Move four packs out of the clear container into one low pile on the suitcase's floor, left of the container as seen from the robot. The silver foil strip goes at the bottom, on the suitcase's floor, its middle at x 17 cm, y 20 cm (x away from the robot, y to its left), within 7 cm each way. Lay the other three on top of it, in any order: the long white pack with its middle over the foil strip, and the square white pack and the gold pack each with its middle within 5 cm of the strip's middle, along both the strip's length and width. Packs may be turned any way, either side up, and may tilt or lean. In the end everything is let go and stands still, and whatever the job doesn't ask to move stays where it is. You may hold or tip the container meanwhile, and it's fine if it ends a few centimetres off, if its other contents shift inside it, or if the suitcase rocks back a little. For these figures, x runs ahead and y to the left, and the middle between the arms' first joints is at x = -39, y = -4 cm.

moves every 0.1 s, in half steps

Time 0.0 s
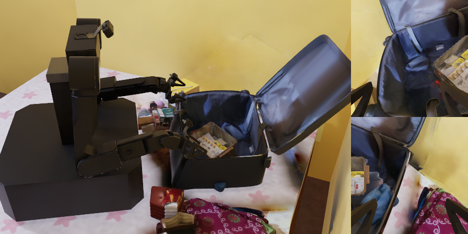C535 R529760568593536511523470407099e414754530 L513760682593535513501531405099e392754687

R502502502500488502460 L503502496500512502471
R501506508499474506460 L505502495500522502471
R506508501497470510460 L508502501505528507483
R514508502496470514475 L512510498507532511500
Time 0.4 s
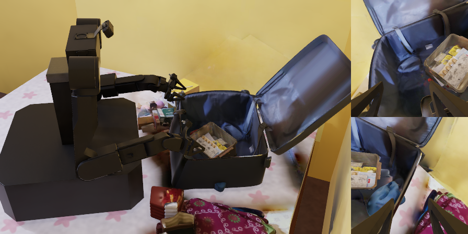C535 R528761570587541528541473413045e417751523 L513760679592538497484530406068e393752693

R523512511495474520491 L523510493510532514500
R524518516493478523500 L527518482510532518500
R523524523494482527500 L530522476509528520500
R523526525493488531500 L532526476511526522500
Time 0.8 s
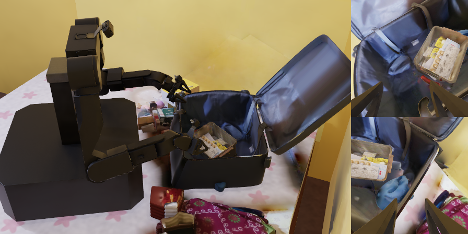C535 R532765574573557538557479421040e429748519 L517764673584550480460532414068e402748703

R524526528492490531500 L532526472511526524500
R526524530492490531500 L532526476511524524500
R524526532493494531500 L532524476511520522500
R526526532495500532500 L530528476511516524500
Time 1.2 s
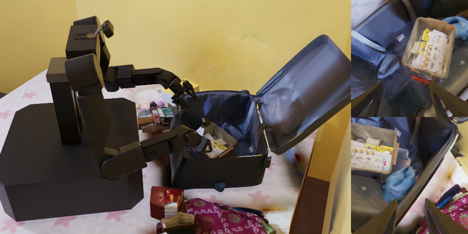C535 R536769577557574536564487424040e441746522 L522768667570565471441530425068e416744706

R520528541497500534500 L528528472509516523500
R520528541497500534500 L533524468509516523500
R519526535497502534500 L532524462507518525500
R518528533499502534500 L534524460507518523500
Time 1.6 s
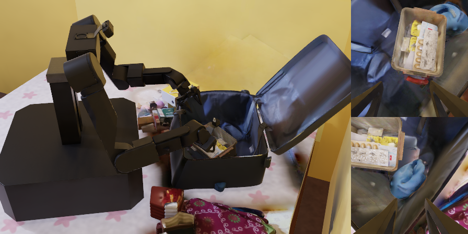C535 R539774583538586533565501424040e452745530 L527773661555577468428524435068e430741705

R517530537499502534500 L531528466507516525500
R517532535499502534500 L527532465505516525500
R518540543500504526500 L525532467507516525500
R520552545499506520500e549480535 L522534471506516527500
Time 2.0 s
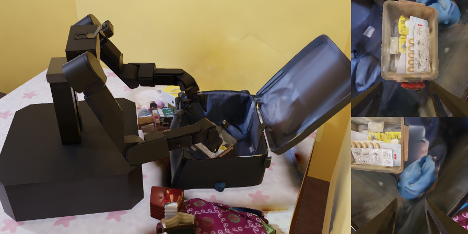C535 R543780590522592533561513422040e462743537 L532778655537587466417513446068e444737701

R511566548500506514500e537486536 L522536473505512521500
R510568544499506508500 L522538475503506519500
R505558537497506506500 L511536477504506515500
R505558539497502506500 L514548474503500508500
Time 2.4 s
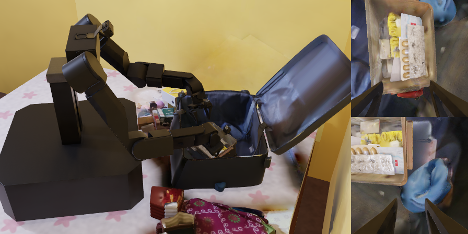C535 R545792597520592532556516419040e466741544 L535784649526590466414506450068e454733696

R509554538 L516554472
R505552533497498506500 L508558471501496504500
R499536520497498506500 L505536482501496504500
R499516508 L505526491
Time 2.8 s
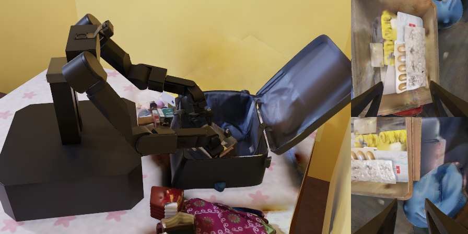C535 R546800602519593532555517418040e470740549 L537793644526590466415505448068e457733691

L509526493
R504498503 L505528491
R504496503 L504524486
R504498503 L505518491
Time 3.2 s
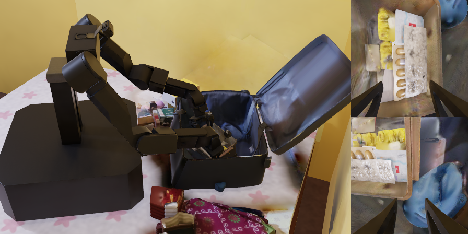C535 R546800602519593532555517418040e470740549 L537798643526590465415504448068e459732689

R503498505 L507514495
L505514497
R497500504 L505514495
L505514493
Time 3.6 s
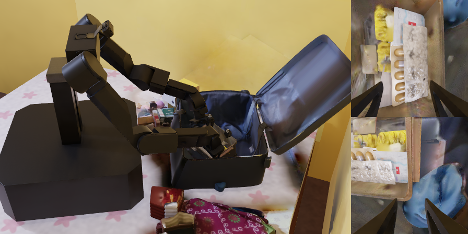C535 R547800603519593532556516419040e471740549 L538801642525590466415504448068e460732687

L505508495
L505502497
L504500501
L504498501
L504498501
L506498499
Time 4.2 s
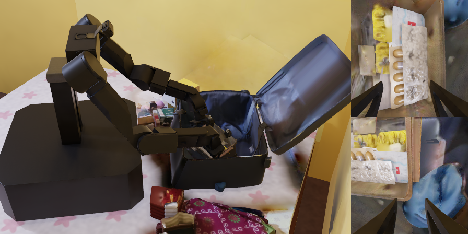C535 R547800603519593532556516419040e471740549 L538802641525591466415504448068e461731686

L504498499
L502498498
hold
hold
R503512507498498498500
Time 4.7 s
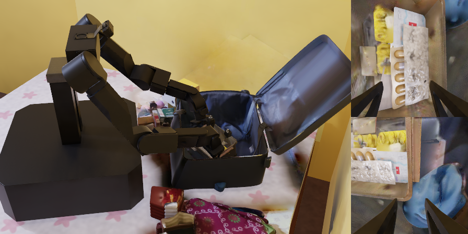C535 R547800603519593531556516419040e471739550 L538802641525591466415505448068e461731686

R507520511495498495500
R502522512
R505512511498498500500
R510508501
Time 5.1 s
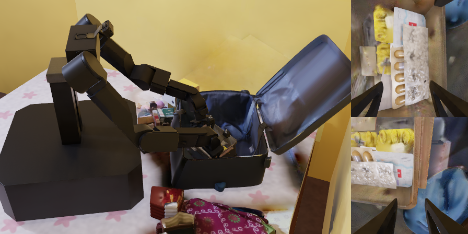C535 R547804605520593530558513420040e472739552 L538802641525591466415505448068e461731686

R510510497
R508512501
R505514505
R505510505
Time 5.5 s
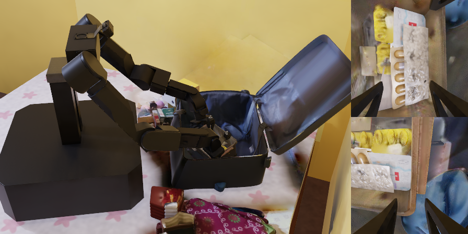C535 R548806606521593530558513419040e474738553 L538802641525591466415505448068e461731686

R504504501
R504500499
R506498499
R506498499
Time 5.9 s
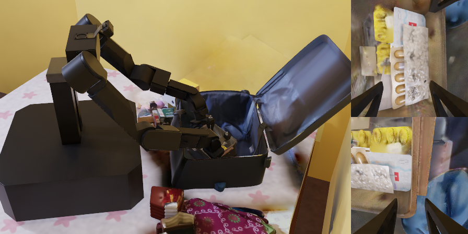C535 R548807606520594529558513419040e474737554 L538802641525591466415505448068e461731686

R506496499
R506494501
R504496501
hold
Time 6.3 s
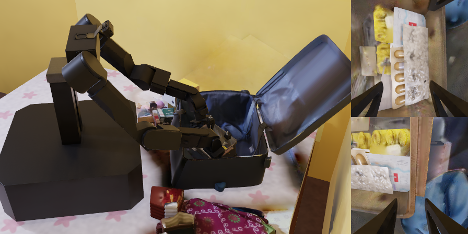C535 R548807606520593529558513419040e475737554 L538802641525591466415505448068e461731686

hold
hold
R500500500500502500460
R500500500500502500460
R500500500500500500476
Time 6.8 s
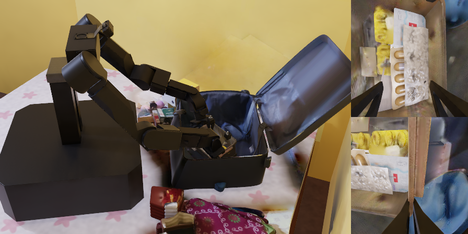C535 R548807606520593529558513419004e475737554 L538802641525591466415505448068e461731686

hold
hold
hold
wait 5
L502522502
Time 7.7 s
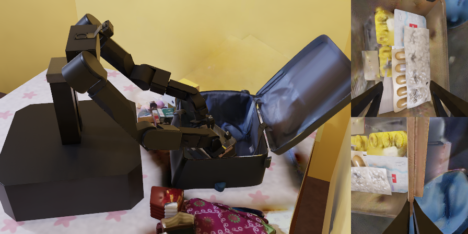C535 R548807606520593529558513419004e475737554 L539802641526590466415505448068e462731686

L502542502502498500500
L495550507505496505500
L495542505
L495528503
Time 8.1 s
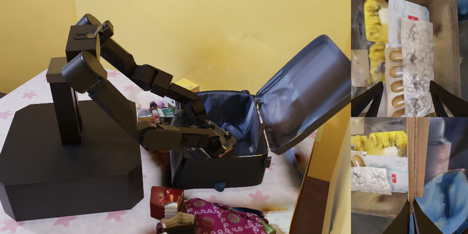C535 R548807606520593529558513419004e475737554 L538810641526591467415505448068e464730683

L493520503
L488512496
L483510493
L480496487
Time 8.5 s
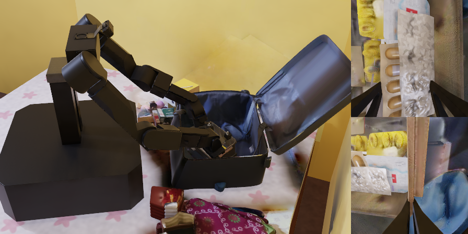C535 R548807606520593529558513419004e475737554 L537812641525592469415506447068e464730682

L482480487
L478474483494500499500
L474478484
L472480482
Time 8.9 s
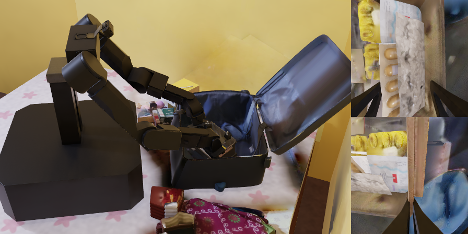C535 R548807606520594529558512419004e475737554 L534807638526592470415507447069e458735684

L470482484
L481490491
L494492501
L496498501
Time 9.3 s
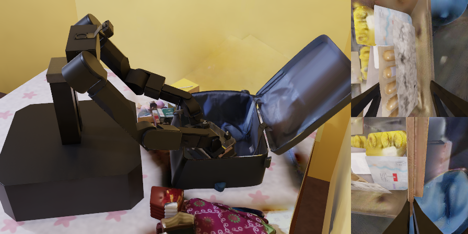C535 R548807606520594529558513419004e475737554 L531805636526592470415507448069e455737685

hold
L497500504
hold
L499498504
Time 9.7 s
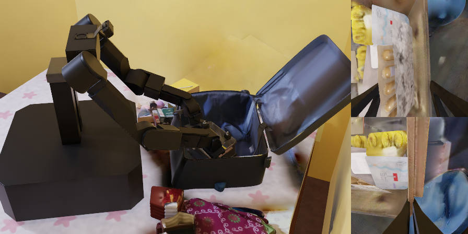C535 R548807606520594529558512419004e475737554 L531805636525592469415506448069e454737685

L499498504
L501500506
L501500506
L501500504
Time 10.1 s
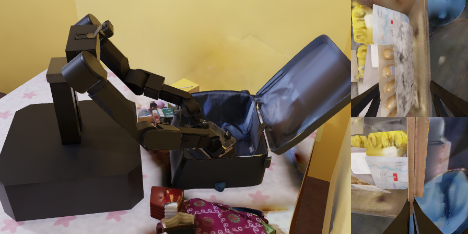C535 R548807606520594529558512419004e475737554 L531805636526591468415506447069e454738685

hold
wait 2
L500498502500500500495
L500494500500500500495
L500494500500500500490
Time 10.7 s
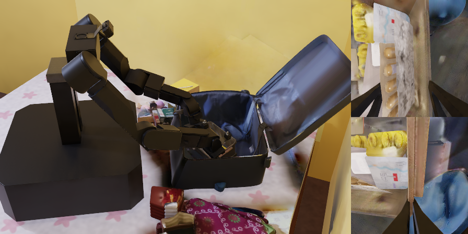C535 R548807606520594529558512419004e475737554 L531805637525591469415505447063e454738685

L500494498498500500490
L498504498500500500490
L498510498500500500490
L496520497500502500490
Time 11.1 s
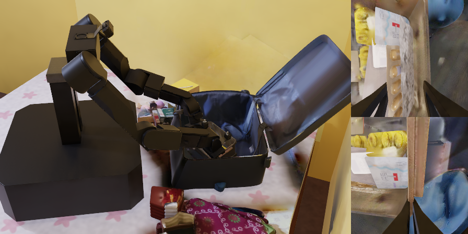C535 R548807606520594529558512419004e475737554 L531804636526590467415505447047e454738685

L494528497502502500490
L492534501506500503490
L488534496504502503490
L490528488502504502490
